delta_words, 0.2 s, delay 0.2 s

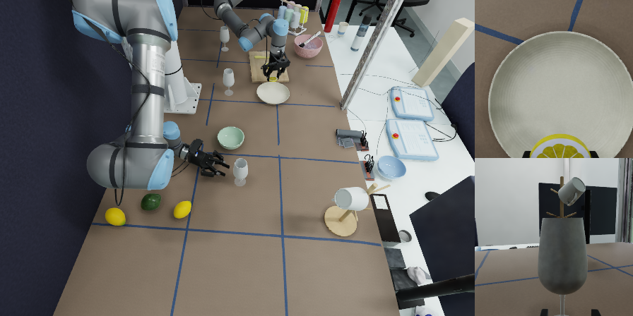R -46 943 591, 91 12 -40, -41 0 -91, 44. L 219 904 1209, 0 100 0, -96 0 -27, 58. Camera 1004, 1 82 57, 100 -1 0

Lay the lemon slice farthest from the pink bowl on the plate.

R right 0 open 1 L right 13 down 33 near 57 tipaway 0 close 40
